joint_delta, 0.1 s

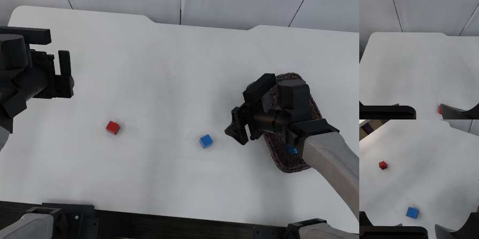R joints 13 81 43 -14 -34 -16, 286 -150 136, 38 66 -65, 71 -65 -25, 59. L joints -1 72 71 -43 -1 0, 331 301 252, 72 0 -70, -1 -100 -1, 74. Camera 21 1 877, 35 0 -94, 5 -100 2

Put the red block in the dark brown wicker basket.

R570513497562560548501
